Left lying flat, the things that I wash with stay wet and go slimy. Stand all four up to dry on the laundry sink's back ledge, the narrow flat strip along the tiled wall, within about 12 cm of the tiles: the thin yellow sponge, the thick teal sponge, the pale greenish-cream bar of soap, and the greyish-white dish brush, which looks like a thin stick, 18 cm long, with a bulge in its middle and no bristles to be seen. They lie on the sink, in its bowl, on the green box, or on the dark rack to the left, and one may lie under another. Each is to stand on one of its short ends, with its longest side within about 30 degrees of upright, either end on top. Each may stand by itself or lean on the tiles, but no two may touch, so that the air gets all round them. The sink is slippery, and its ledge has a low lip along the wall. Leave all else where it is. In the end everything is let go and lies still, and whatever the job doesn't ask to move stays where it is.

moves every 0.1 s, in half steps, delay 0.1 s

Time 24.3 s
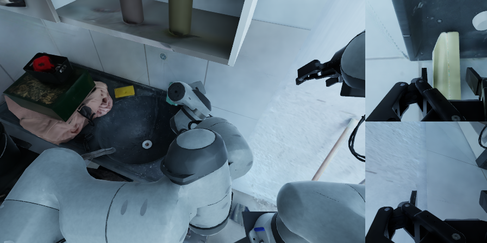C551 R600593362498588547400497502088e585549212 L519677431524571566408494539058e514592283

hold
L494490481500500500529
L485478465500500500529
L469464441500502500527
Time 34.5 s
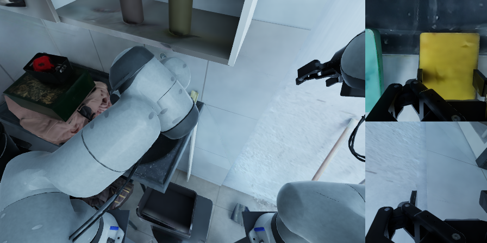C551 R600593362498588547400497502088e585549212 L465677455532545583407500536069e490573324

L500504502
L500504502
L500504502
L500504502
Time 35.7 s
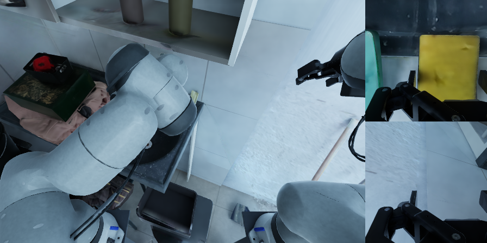C551 R600593362498588547400497502088e585549212 L465678455532545583407500536087e488572326

hold
hold
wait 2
L492492479
L484484458
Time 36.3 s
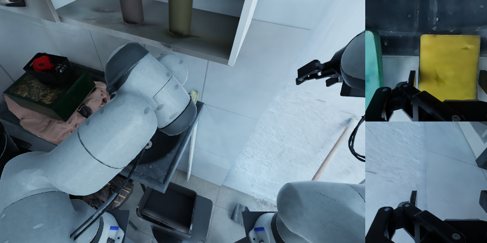C551 R600593362498588547400497502088e585549212 L465678455532545583407500536087e488571325

L472472427
L468468411e475420464
L455466392498502500500e461408460
L446462387
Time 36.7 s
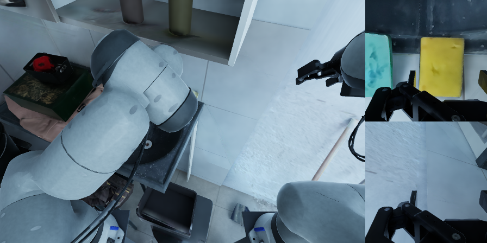C551 R600593362498588547400497502088e585549212 L459673440532546583407500536087e486561319

L436466384496504500500
L438474382496504500500
L434476386494504499500e427422461
L429476389494506501500e413422462
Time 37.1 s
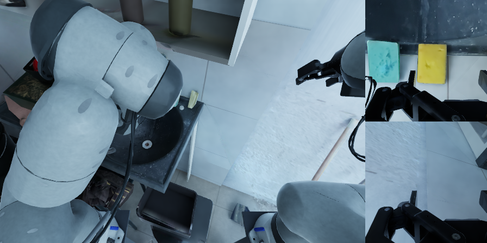C551 R600593362498588547400497502088e585549212 L446668416533549581407501538087e475544311

L423480391492506501500
L419486394490506501500
L423492395490508501500
L418492400490508503500
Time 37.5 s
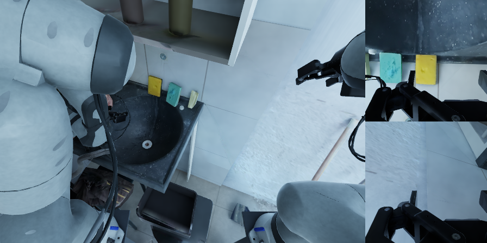C551 R600593362498588547400497502088e585549212 L430665393535555576409502541087e459532304

L412494402488506503500
L412498404486506503500
L410500408486508505500
L404502409486508505500
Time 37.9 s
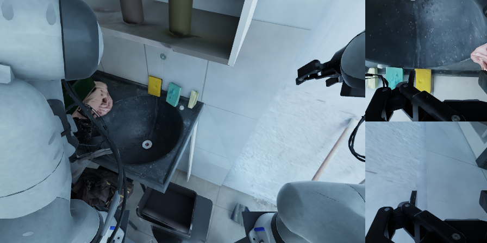C551 R600593362498588547400497502088e585549212 L412665373537563568411504545087e451528301

L399504411484506505500
L397506415483506507500
L395508418483508509500
L397510421483508509500e416490495
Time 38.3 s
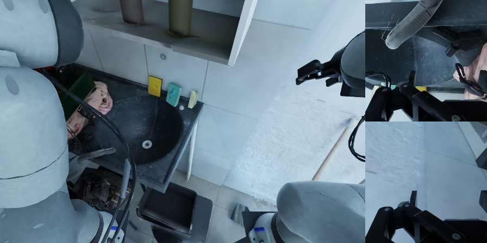C551 R600593362498588547400497502088e585549212 L392667353536573558413505548087e443528304

L390512424483506509500e405490482
L388510428483506509500
L386512430481504510500
L385514434479504510500
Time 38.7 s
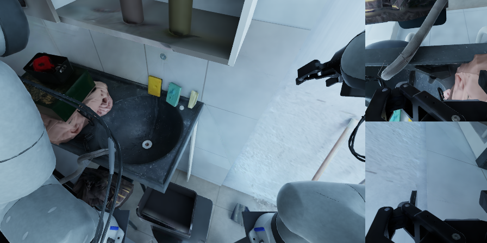C551 R600593362498588547400497502088e585549212 L369669337533582547414505551087e426527303

L385516438479504512500e446528545
L383516439479506510500e443536551
L379512443481504512500
L379514443479504512500
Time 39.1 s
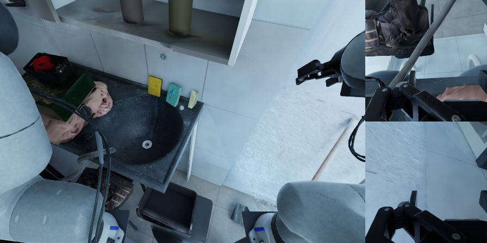C551 R600593362498588547400497502088e585549212 L345672323526591533415505553087e416533311

L378518451479504514500
L376518455479504512500e435550532
L372518454481502514500e428548516
L369516456481502514500
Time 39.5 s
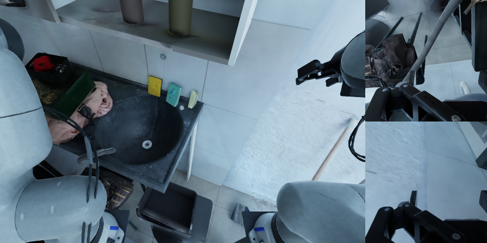C551 R600593362498588547400497502088e585549212 L320675313517597518416505555087e404544321

L373522463481502514500
L372530469479502514500
L370532470480500516500e429568506
L370532470482500517500e428568494
